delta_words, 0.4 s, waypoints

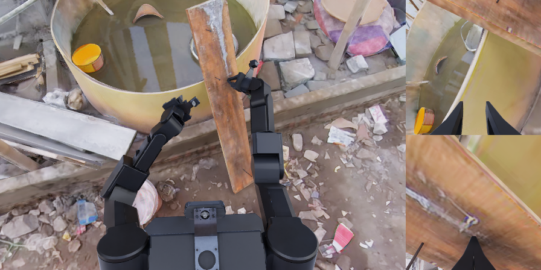R 105 975 713, -66 48 58, 64 77 9, 0. L -93 926 585, 18 42 89, 59 68 -44, 23. Camera 1603, -1 91 42, 100 1 0

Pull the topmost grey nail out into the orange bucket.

R left 3 down 4 away 1 tipnear 1 L right 56 up 104 away 97 tipaway 14 cw 7 open 1
